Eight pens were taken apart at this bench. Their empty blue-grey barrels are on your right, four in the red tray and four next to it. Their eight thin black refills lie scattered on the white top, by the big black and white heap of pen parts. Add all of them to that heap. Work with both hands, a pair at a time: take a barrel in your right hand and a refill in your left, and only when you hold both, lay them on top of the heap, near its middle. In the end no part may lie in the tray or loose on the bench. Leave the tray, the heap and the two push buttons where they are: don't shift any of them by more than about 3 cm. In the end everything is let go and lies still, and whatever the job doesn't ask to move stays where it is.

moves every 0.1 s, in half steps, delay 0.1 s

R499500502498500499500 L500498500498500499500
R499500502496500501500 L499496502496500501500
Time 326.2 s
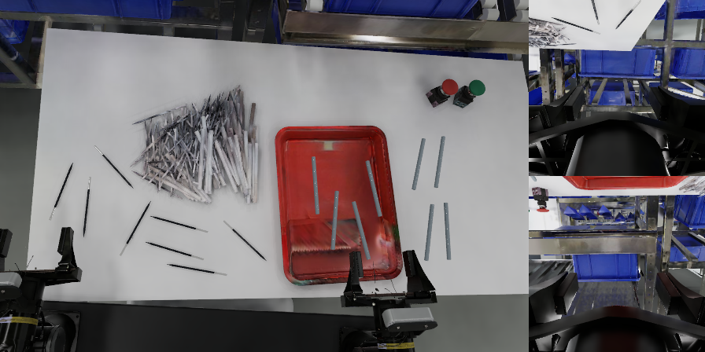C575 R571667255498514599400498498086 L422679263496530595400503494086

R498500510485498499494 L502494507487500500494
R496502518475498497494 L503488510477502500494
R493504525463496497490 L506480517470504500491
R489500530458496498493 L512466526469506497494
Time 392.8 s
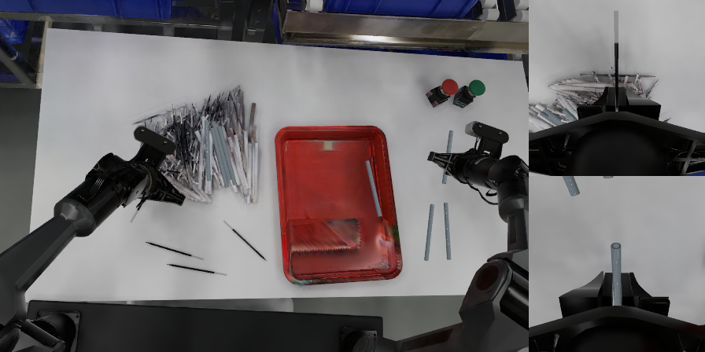C575 R628700306509593535404498528008 L467699290507598519409498542002

R489496494 L499486502
R491496495 L499486502
R492500497 L501486503
R496500499 L501488503
L502490501
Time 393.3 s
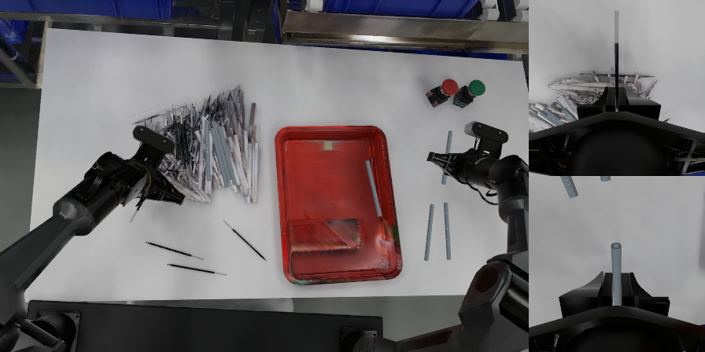C575 R627699306508593535404498528008 L466699290507598519409499542002

L502490501
L502490501
L502490501
L501490503
L501490503
L500492500
L500492500
L500492500
L500492500
L500492500
R492502499 L501492503
R484502498498498499493 L501494503
R450502497497492501493 L506490513501496498499
R424500498499486502493 L508486524501492496499
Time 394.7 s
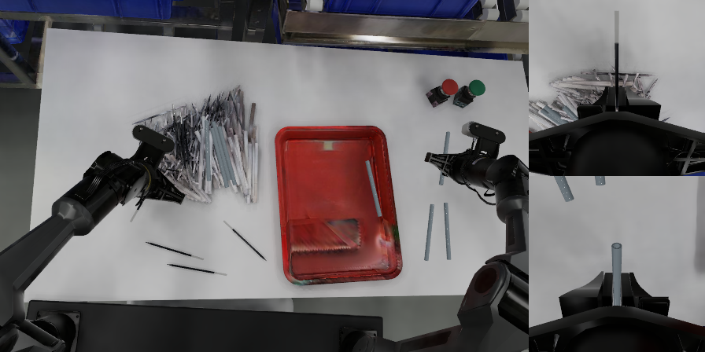C575 R624699305507594533403498526008 L467698291508598519409499541002

R386500497499484502493 L514486533500482494499
R364500499501486503493 L514490537498474493499
R353500502501492503493 L514496533496470492499
R350502503501496503493 L512496532498468493499
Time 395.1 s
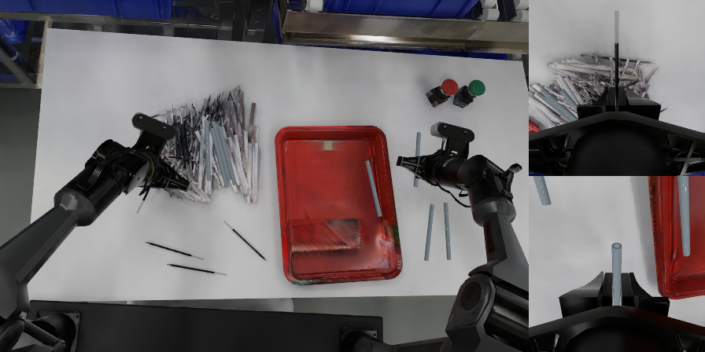C575 R603699303502595532402497517008 L469695296509597521405502532002

R353502502501500503493 L513496528498468493499
R353502502502504505493 L511496528499468491499
R353502502502504505493 L511496529499468491499
R350502503504506506493 L511496529499468491499
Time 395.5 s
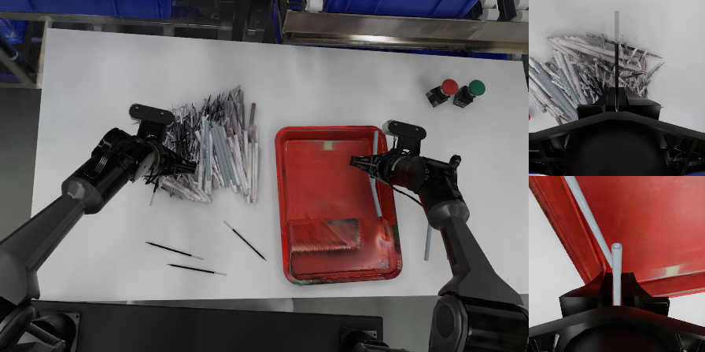C575 R577698303501595532402495517008 L471694300510597522401506515002

R350504503505504504493 L510496531499468491499
R350504503505502504493 L510496531499468491499
R350502503505496504493 L512496536499468491499
R349500507505492504493 L515496542499468491499
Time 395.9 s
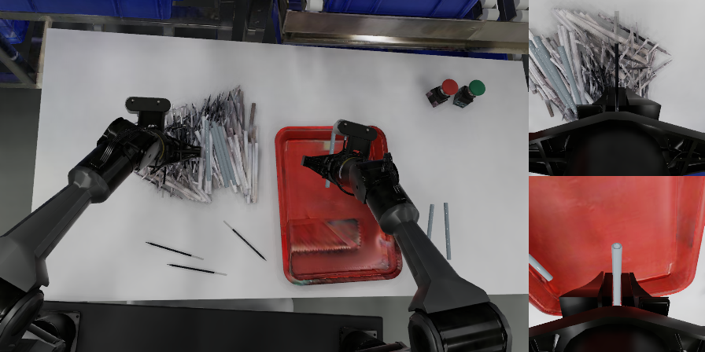C575 R552697301499594533402493518008 L473694305510597523401511498002

R348502508505486504493 L518498545500476494499
R349508507502482501493 L519498547501484496499
R349508505503474499493 L516502544501492498499
R347508504503468499493 L513506541
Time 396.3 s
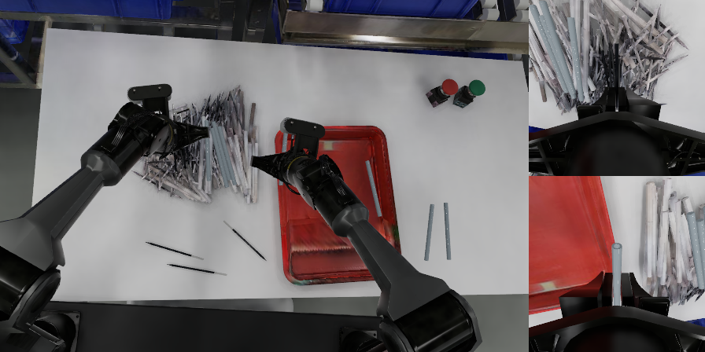C575 R525696301493593535401489508008 L477695312510597523402513487002

R360508504503468497493 L508508531
R371508504503470497493 L506508519
R399512503501476496493 L504502512
R421512505501482496493 L503498510
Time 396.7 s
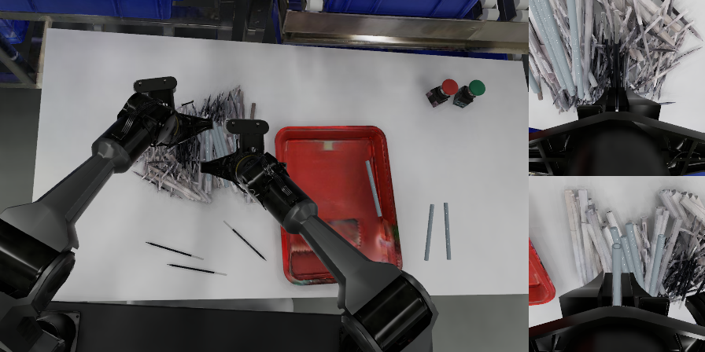C575 R503697301487593535401489492008 L477698315509597522402513486002

R455512507501488498493 L503492510505500498499
R476510506503492499493 L502490507507500498499
R493506508503494499493 L502488507507500498499
R495504509 L504488508507500498499
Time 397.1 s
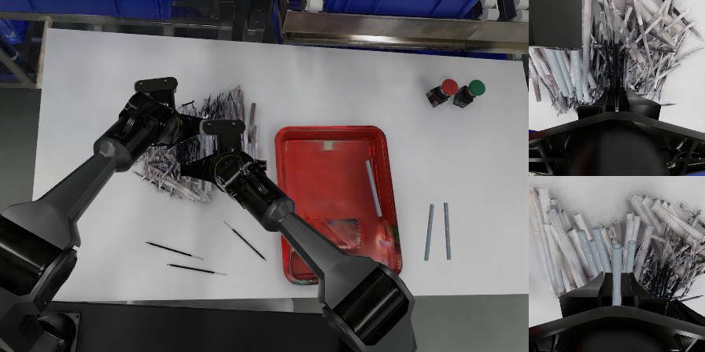C575 R498698301486593533401489489008 L478698316509597522402513486003

R495504509 L502488507505500498499
R495504509 L500488506505500498499
R497504508 L502488507505500498499
R497504508 L502488507505500498499
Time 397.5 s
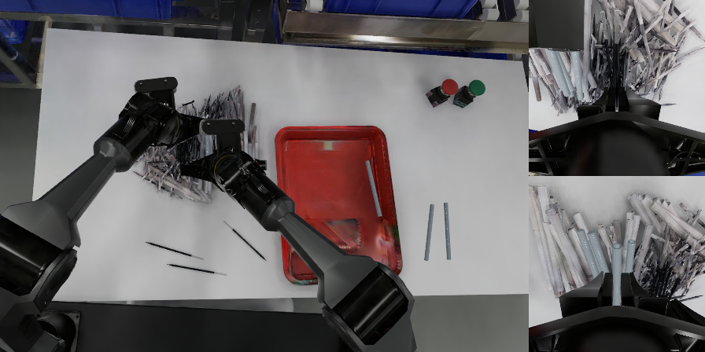C575 R497698301486593534401489488008 L478698316509597522402513486003

R497502508 L502488507505500498499
R497504508 L502488507505500498499
R497504508 L502488505505500498499
R497504508 L502488505505500498499
R497504508 L502490505
R497504508 L502490505
R498502506 L502490505
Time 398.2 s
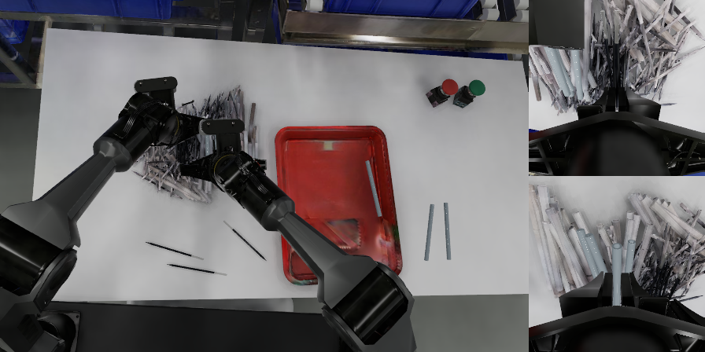C575 R497698301486593534401490487008 L478698316510597522402513486003

R498502506 L502490505
R499502504 L502490505
R499502504 L502490505
R499502504 L502490505
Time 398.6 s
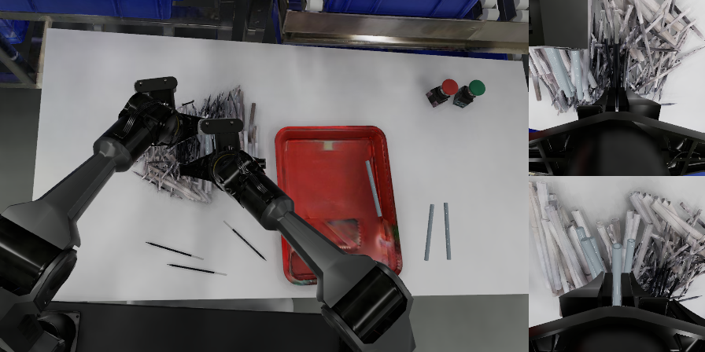C575 R497698301486593534401490487008 L478698316510597522402513486003

R499502502 L502490505
R499502502 L501490504
L499490502
L499492502
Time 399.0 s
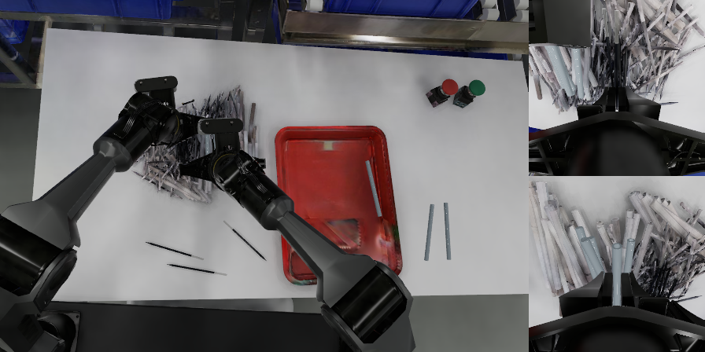C575 R497698301486593534401490487008 L478698316510597523402513486003

L500494500
L500494500
L500494500
L500494500
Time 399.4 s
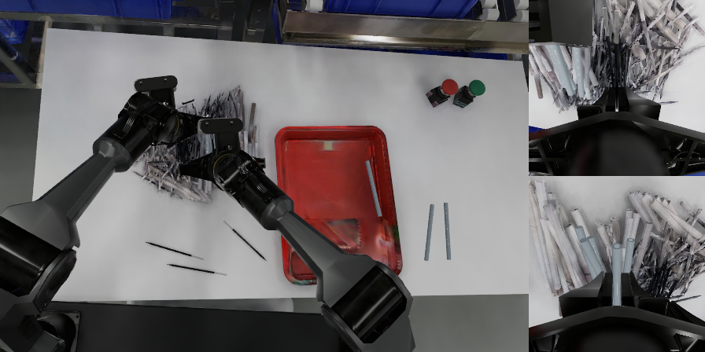C575 R497698301486593534401490487008 L478698316510597523402514486003

L500494500
L500494500
L500496500
hold
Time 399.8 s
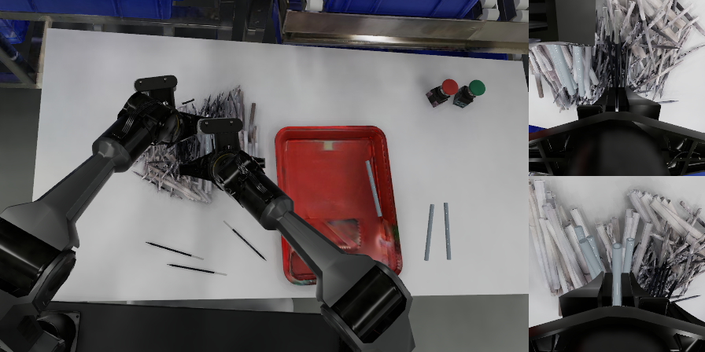C575 R497698302486593534401490486008 L478697316510597524402514486003

hold
hold
R501506498498502499493 L499512497499500502499
R501508496496504501493 L498522495496500505499
R499510496 L498526493494500504499
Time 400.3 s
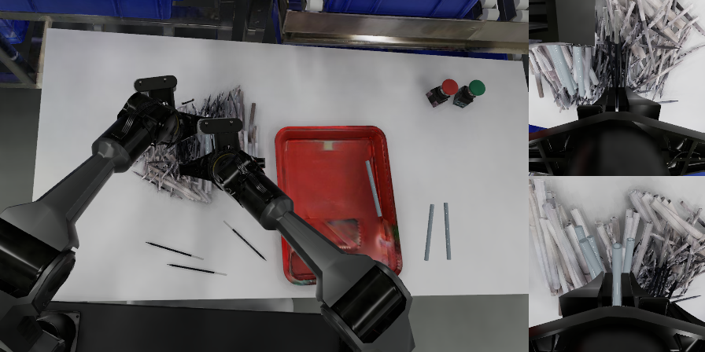C575 R497699302486593534401490486008 L478698316510597524402514486003

R499510496 L498526495494500504499
R499512496496504501515 L498526495496500505516
R499512496496504501515 L497522497496500505516
R506504496496504501511 L499518497497500503511
